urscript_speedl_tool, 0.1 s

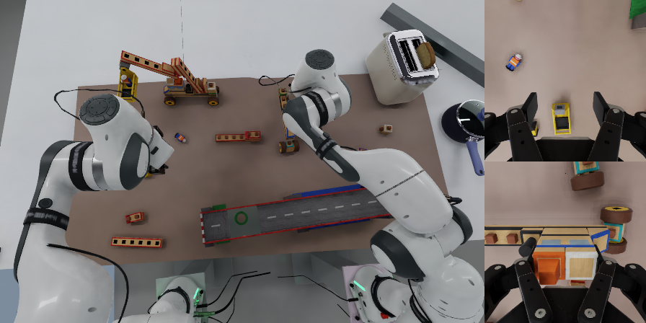R 198 815 367, 1 100 0, 12 0 -99, 64. L -248 707 180, 0 100 0, 12 0 -99, 68. Camera 934, 1 97 23, 100 -1 0

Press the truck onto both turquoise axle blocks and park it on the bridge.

speedl(in_tool([0.000, 0.004, 0.003, 0.00, 0.00, 0.00]), a=5) # right
rq_move(185) # right
speedl(in_tool([0.000, 0.000, 0.000, 0.00, 0.00, 0.00]), a=5) # left
rq_move(56) # left
